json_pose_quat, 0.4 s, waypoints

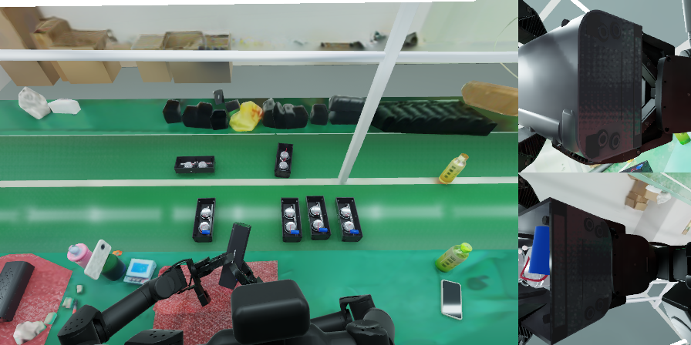R 346 95 254, 69 60 40, -56 10 82, 93. L 366 79 268, 23 -93 28, 55 -11 -83, 89. Camera -59 16 1244, 63 -4 -77, -7 -100 -1
{"right": {"position": [0.346, 0.095, 0.254], "rotation": [0.513, 0.107, 0.537, 0.661], "gripper": 0.093}, "left": {"position": [0.366, 0.079, 0.268], "rotation": [0.303, 0.087, 0.594, -0.741], "gripper": 0.089}}

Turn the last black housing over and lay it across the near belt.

{"right": {"position": [0.346, 0.096, 0.254], "rotation": [0.513, 0.108, 0.537, 0.661], "gripper": 0.052}, "left": {"position": [0.365, 0.078, 0.269], "rotation": [0.299, 0.085, 0.594, -0.742], "gripper": 0.108}}
